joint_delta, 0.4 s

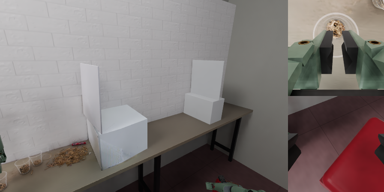R joints 109 -87 -68 -81 13 52 -9, 739 -423 -144, 75 0 -66, 2 -100 2, 75. L joints 36 51 -92 -73 -40 130 -44, 589 689 100, 1 1 -100, 61 -79 0, 10. Torso joints 450. Base. Camera 89 2 609, 96 1 -29, 1 -100 0

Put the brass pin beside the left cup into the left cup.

L469497488435478585452499
